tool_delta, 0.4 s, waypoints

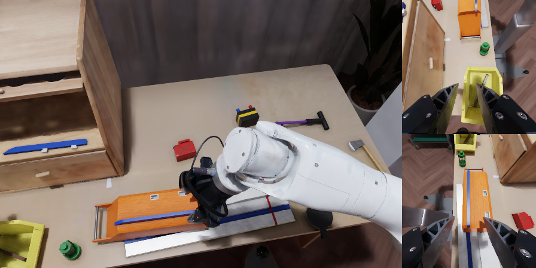R -21 656 237, -48 87 -6, -11 1 99, 59. L -477 658 199, 33 93 15, 12 11 -99, 33. Camera 817, 0 84 55, 100 0 0

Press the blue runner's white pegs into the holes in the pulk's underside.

R500500500500500500502 L533466502529511456501
